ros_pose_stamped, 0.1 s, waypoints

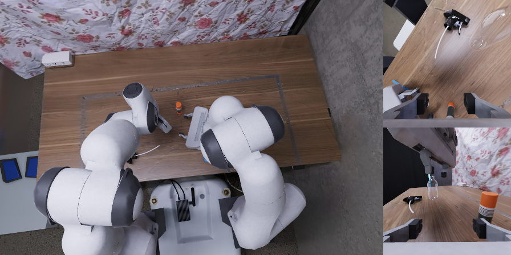R 428 -21 69, 37 89 -26, 92 -38 0, 77. L 447 96 148, -7 -15 -99, 79 60 -14, 52. Camera 75 -7 1195, 29 -4 -96, -15 -99 0
right_pose: {position: {x: 0.4283, y: -0.0214, z: 0.0689}, orientation: {x: -0.659, y: -0.441, z: -0.506, w: 0.340}}
right_gripper: {position: 0.0772}
left_pose: {position: {x: 0.4474, y: 0.0962, z: 0.1481}, orientation: {x: 0.441, y: 0.894, z: -0.081, w: 0.001}}
left_gripper: {position: 0.0522}

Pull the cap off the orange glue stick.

right_pose: {position: {x: 0.4497, y: -0.0400, z: 0.0665}, orientation: {x: -0.653, y: -0.459, z: -0.494, w: 0.345}}
right_gripper: {position: 0.0776}
left_pose: {position: {x: 0.4716, y: 0.0664, z: 0.1470}, orientation: {x: 0.486, y: 0.872, z: -0.054, w: 0.001}}
left_gripper: {position: 0.0542}
